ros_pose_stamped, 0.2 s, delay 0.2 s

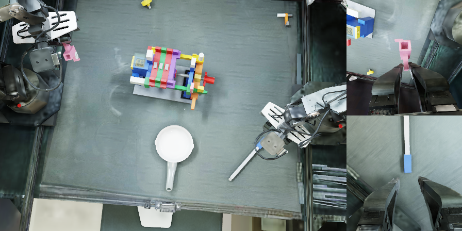R -87 -298 69, -19 15 -97, 63 78 0, 32. L 84 292 262, 5 -10 -99, -25 96 -11, 8. Camera -272 -11 1031, 23 1 -97, 7 -100 0
right_pose: {position: {x: -0.0872, y: -0.2982, z: 0.0695}, orientation: {x: -0.332, y: -0.935, z: -0.042, w: 0.114}}
right_gripper: {position: 0.0317}
left_pose: {position: {x: 0.0845, y: 0.2920, z: 0.2620}, orientation: {x: -0.128, y: 0.990, z: -0.054, w: 0.019}}
left_gripper: {position: 0.0077}

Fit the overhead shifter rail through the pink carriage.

right_pose: {position: {x: -0.0919, y: -0.2939, z: 0.0478}, orientation: {x: -0.332, y: -0.935, z: -0.043, w: 0.114}}
right_gripper: {position: 0.0321}
left_pose: {position: {x: 0.0847, y: 0.2908, z: 0.2638}, orientation: {x: -0.128, y: 0.990, z: -0.056, w: 0.019}}
left_gripper: {position: 0.0000}
